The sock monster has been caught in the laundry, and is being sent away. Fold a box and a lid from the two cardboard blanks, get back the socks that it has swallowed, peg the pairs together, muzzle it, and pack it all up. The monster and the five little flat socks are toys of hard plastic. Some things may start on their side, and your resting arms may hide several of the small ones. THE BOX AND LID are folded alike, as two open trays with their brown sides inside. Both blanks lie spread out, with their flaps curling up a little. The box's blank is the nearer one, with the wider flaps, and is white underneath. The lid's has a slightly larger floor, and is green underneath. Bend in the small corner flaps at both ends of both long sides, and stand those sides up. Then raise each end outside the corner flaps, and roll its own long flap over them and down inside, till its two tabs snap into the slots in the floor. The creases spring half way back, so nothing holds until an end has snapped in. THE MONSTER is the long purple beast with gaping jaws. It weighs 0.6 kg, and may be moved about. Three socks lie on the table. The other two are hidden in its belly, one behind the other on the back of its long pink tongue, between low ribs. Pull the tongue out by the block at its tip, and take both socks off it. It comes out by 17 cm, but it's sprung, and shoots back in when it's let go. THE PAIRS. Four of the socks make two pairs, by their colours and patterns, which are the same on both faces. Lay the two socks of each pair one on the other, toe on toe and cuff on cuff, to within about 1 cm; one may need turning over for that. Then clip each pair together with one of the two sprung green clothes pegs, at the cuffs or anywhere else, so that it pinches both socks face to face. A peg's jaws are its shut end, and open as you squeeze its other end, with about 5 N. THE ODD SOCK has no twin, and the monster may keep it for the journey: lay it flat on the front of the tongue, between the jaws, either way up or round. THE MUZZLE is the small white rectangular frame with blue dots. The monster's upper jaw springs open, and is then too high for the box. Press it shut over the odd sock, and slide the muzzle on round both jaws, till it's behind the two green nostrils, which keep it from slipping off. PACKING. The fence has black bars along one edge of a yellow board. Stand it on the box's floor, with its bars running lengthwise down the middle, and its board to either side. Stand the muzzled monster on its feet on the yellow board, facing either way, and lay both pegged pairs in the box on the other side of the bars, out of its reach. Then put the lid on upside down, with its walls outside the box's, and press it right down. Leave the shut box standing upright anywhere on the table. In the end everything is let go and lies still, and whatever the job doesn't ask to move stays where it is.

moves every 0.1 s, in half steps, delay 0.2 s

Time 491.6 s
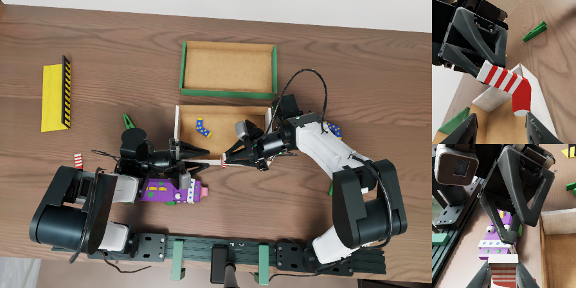C572 R508693304407529478486528595018 L498696305599513511499570428037

R503460508505504512490
R503460508505504512490
R503460508503504512490
R502460506503502512490
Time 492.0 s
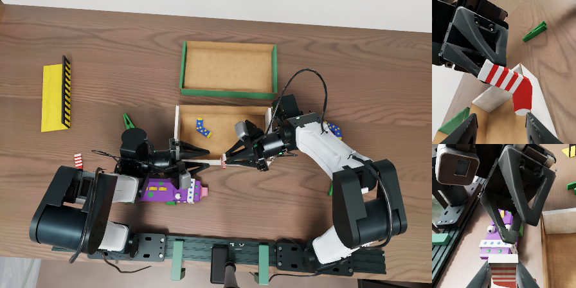C572 R508693304407530478486529595018 L498696305599513511499570428037

R502460506503502512490
R503460508505502512490
R503460508505504512490
R503460510505504512490
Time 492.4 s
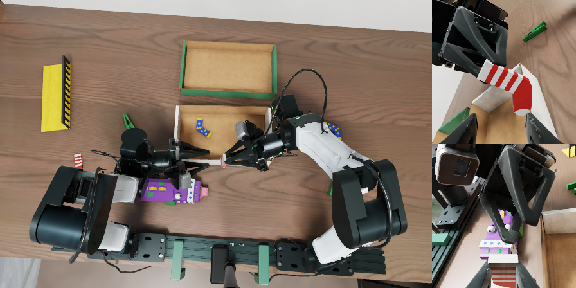C572 R508693304407530478486529595018 L498696305599513511499570428037

R503460508503504512490
R502460506503502512490
R502460506503502512490
R503460508505504512490
